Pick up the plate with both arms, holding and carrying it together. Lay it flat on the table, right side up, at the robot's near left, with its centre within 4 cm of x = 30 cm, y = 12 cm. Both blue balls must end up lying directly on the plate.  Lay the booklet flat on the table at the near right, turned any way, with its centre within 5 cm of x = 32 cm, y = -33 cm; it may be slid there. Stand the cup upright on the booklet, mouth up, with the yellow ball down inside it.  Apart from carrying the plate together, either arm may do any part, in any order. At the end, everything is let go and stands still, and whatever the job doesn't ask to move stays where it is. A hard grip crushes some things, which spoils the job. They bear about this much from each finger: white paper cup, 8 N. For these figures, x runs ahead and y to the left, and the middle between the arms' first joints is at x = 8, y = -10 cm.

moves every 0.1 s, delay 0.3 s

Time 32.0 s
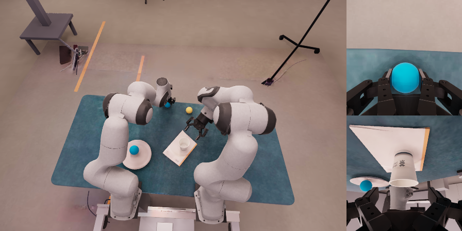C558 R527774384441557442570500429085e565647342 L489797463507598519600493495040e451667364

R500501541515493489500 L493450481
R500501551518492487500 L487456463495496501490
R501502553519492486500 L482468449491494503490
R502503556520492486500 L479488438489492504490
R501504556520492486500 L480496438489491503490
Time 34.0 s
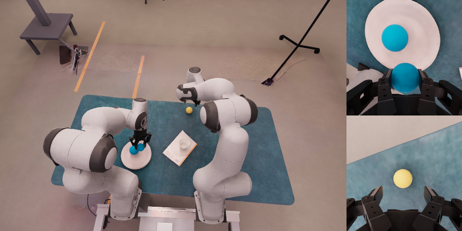C558 R530776449500600500591500458071e554652350 L449776362492590456588527538040e431637307

L499531495
L501518500
L501514500
L501510501
L502507501
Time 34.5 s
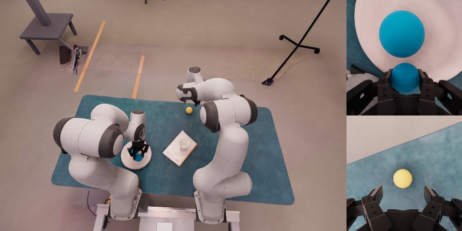C558 R530776449500600500591500458071e554652350 L445792353492588453587529540040e434638318

L502502502500500500519
L502501501500500500519
L501500501500500500519
L501500501500500500511
hold
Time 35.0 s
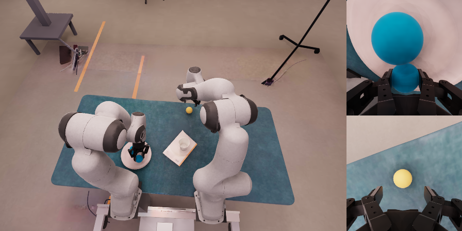C558 R530776449500600500591500458071e554652350 L445795353492588454587529540044e435639322

hold
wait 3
R500508500 L501493504
R499515500 L501484508
R498522501 L501470511
R498523502 L499463511
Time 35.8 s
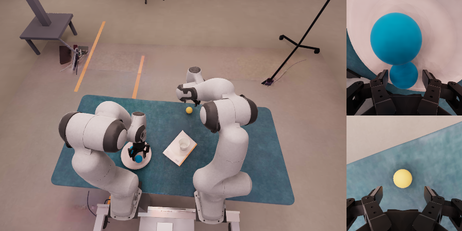C558 R530776449501600500591499458071e554652351 L446795353492588454587529540059e435638321

R499522502 L498467506
R499521502 L498475502
R499519502 L498490499
R500517503 L498497500
R500509503500500501460 L498501500
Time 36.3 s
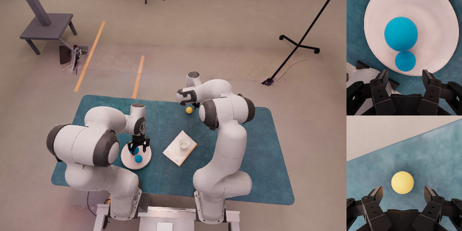C558 R530787448501600500591499458071e554656355 L447781358493588454587528540059e431637310

R500503502500500501460 L498501500
R499499502500500501460 L498500501
R499499501500500500464
R499500500500500500473
R499500500500500500482
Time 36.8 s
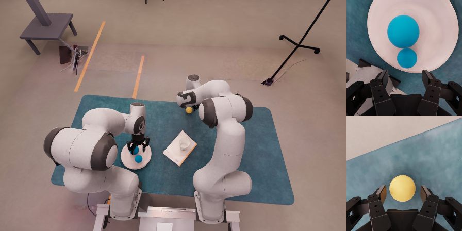C558 R530792449500600500591500458055e554659358 L446779358492588453587529540059e430637307

R500500500500500500486
R500500500500500500486
R499491499500500500486
R499481497
R499463493
R500453490
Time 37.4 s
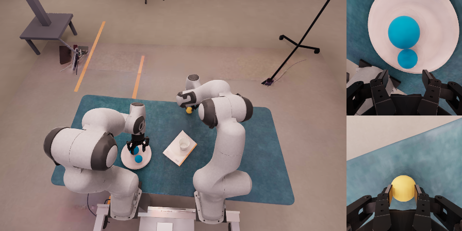C558 R530792449500600500591500458037e554658357 L446779358492588454587529540059e430637307

R499447481
R498448474
R496465456
R495481445
R494499437
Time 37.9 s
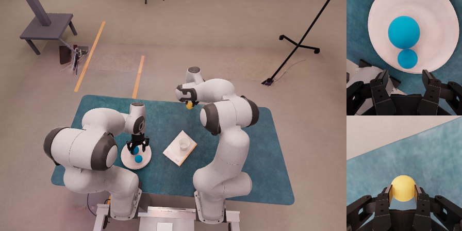C558 R529770444501600500591499458037e553648344 L446779358492588454587529540059e430637307

R494503439
R494504439
R494503439
R493502440
R493503440
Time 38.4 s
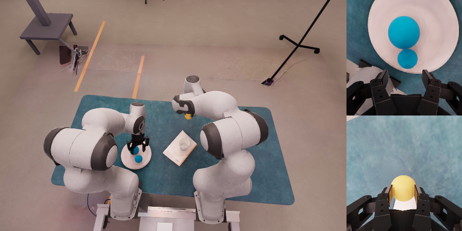C558 R525764415501600499591499458037e550638319 L446779358492588454587529540059e430637307

R494503444
R495503448
R496501462
R496501473
R498500489
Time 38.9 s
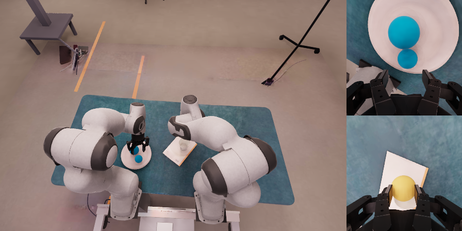C558 R521765385501600499591499458037e549636293 L446779358492588454587529540059e430637307

R499501497
hold
hold
R499509501
R498518502
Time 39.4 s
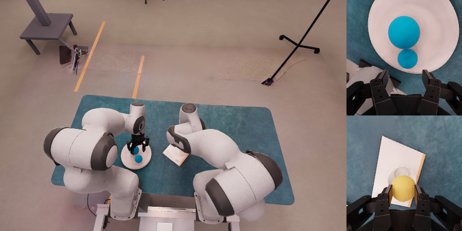C558 R519766376501600500591499458037e550638283 L446779358492588454587529540059e430637307

R498523501
R499521501
R500515501
R501514501
R501510501
R501506500
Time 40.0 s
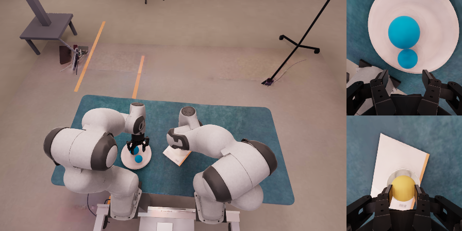C558 R519774376500600500591500458037e549636291 L446779358492588454587529540059e430637307

R500502500501500500516
R500500500501500500516
R500500500500500500516
R500500500500500500508
hold
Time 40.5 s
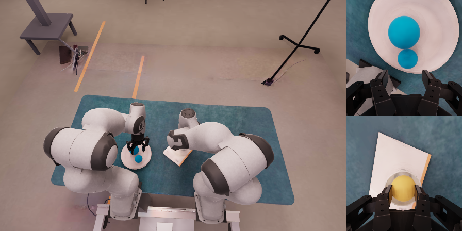C558 R519777376500600500591500458041e548636296 L446779358492588454587529540059e430637307

hold
R500489500 L504501502500506498526
R500478500 L508501505500512497526
R501461499 L515502511501521495523
R502453499 L519503515501529493515
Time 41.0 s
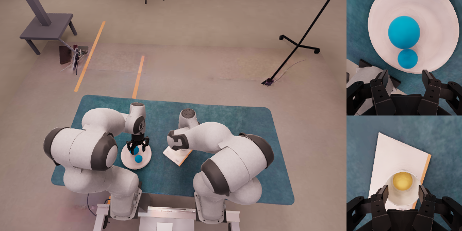C558 R519777376500600500591500458053e548636294 L446779358492588454588528538060e431637307

R526467509499514500500 L523504517500533492507
R550485518499527500500 L523503517500535491500
R567501522499531500532 L524503518501536491500
R563501519500531500532 L523503517501536491500
R561499512500531500529 L524504517500536491500
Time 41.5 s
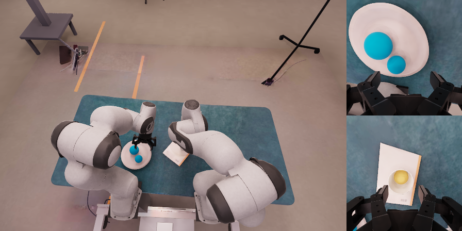C558 R525760378500600500583500445053e551639278 L455780364482590461598516491085e434637311

R564500508500532500521 L524505518500536490500
R566501502500531500512 L524504518501536490500
R564501498500531499500 L524504517501536491500
R560501493500529499500 L524504517501536491500
R557500491500527499500 L525505517501536491500
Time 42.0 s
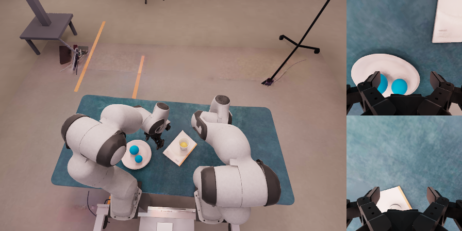C558 R560760384499600500536500407083e546638282 L468781372476594477570500429085e438638315

R542500492500520500500 L524504517501536490500
R529500495500514500500 L524503517500536490500
R512501499500507500500 L525504517500536490500
R504501500 L525505517500536490500
L525505515500534491500
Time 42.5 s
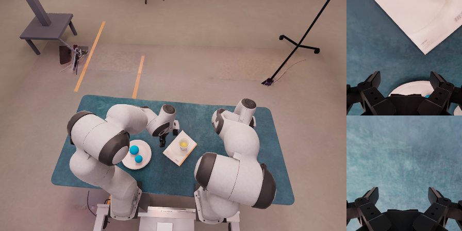C558 R588760379500600500489500401085e544638286 L481782381483598493507494400085e441638318

L523503514500531491500
L517503511500522493500
L512503507500515495500
L506502503500508498500
L504501502
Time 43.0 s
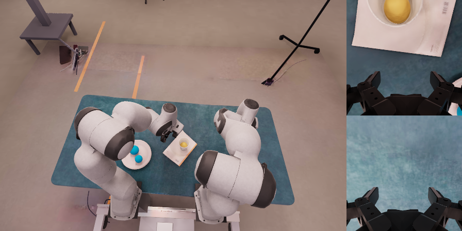C558 R590760379500600500485500401085e545638286 L493783388497600500446498416085e444640322

hold
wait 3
L501509500
L500516500
L500528501
L500534502
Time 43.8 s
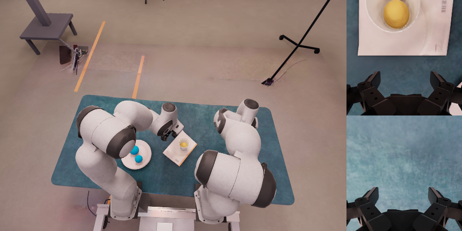C558 R590760379500600500485500401085e545638287 L495784389500600500438500422085e445641325

L500531502
L501525502
L500514501
L500510500
L500507500
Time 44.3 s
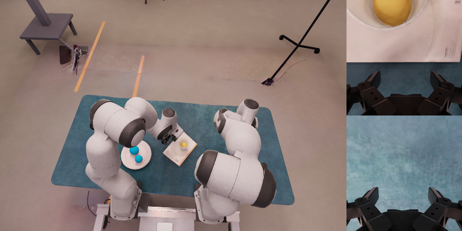C558 R590760379500600500485500401085e545638287 L495798389500600499438500422085e451645335

L500505501
L501503501
hold
hold
hold
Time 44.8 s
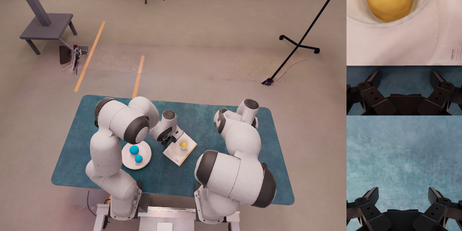C558 R590760379500600500485500401085e545638287 L495803389500600500438500422085e454648339

hold
hold
hold
L504500497
L508500493
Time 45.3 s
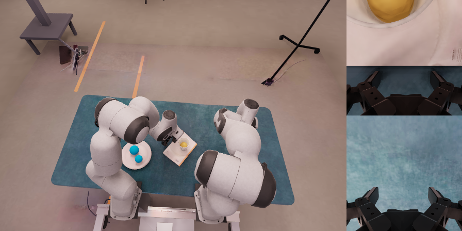C558 R590760379500600500485500401085e545638287 L495803389500600500438500422085e454648339

L514500487500496500500
L516500483500493500500
L518499481500493500500
L518499481500492500500
L518498483500492500500
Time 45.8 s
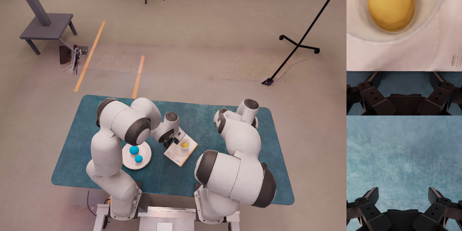C558 R590760379500600500485500401085e545638287 L499803386500600500441500419085e455648338

L518499483500492500500
L519499483500492500500
L520499484500492500500
L521499485500492500500
L521500485499493500500
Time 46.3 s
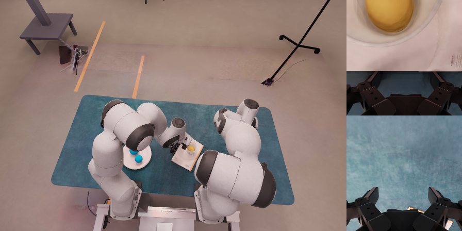C558 R590760379500600500485500401085e545638287 L508803376500600500453500412085e460648334

L521500486499493500500
L521500487500492500500
L523500487500492500500
L523500488500492500500
L521500490499493500500
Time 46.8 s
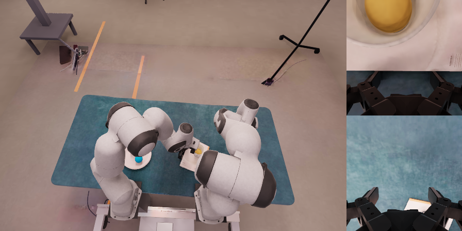C558 R590760379500600500485500401085e545638287 L519803368500600500466500406085e464649331

L519500491500493500500
L511500495500496501500
L504500498
hold
L498500501
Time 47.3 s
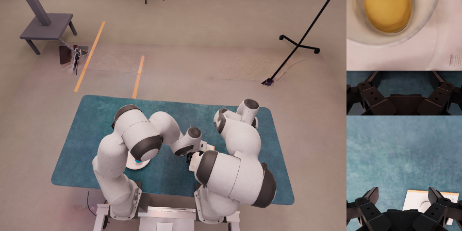C558 R590760379500600500485500401085e545638287 L529803362500600500478500402085e468650329

hold
hold
hold
hold
L498489501
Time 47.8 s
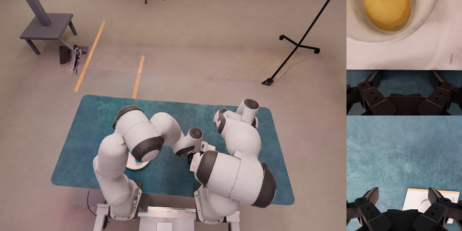C558 R590760379500600500485500401085e545638287 L529803362499600500479500402085e469650328

L497479501
L494464502
L493458502
L494456510
L496457516
L499468517
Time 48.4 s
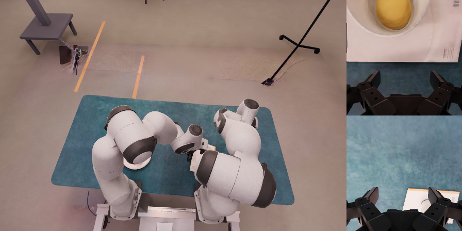C558 R590760379500600500485500401085e545638287 L528793363500600501479500402085e462646324

L500477513
L500491504
L500497501
L500500498
hold
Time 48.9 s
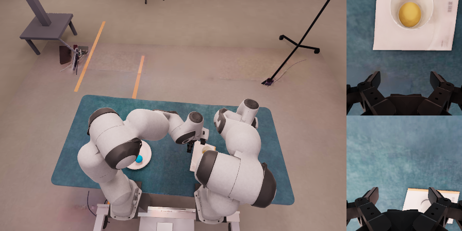C558 R590760379500600500485500401085e545638287 L527775370500600501479500402085e451640319

hold
hold
hold
hold
hold
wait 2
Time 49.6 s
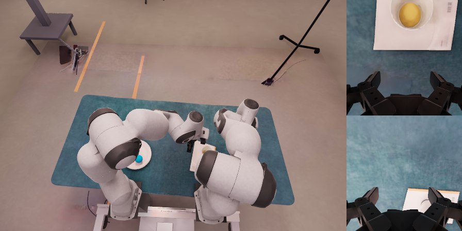C558 R590760379500600500485500401085e545638287 L528775370500600500479500402085e451640319

hold
hold
hold
hold
hold
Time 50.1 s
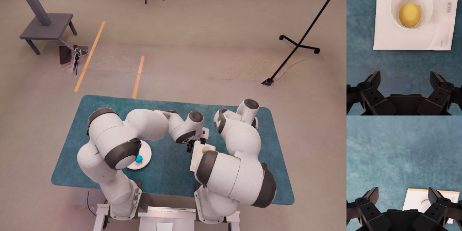C558 R590760379500600500485500401085e545638287 L527775370499600500479500402085e451640318

done
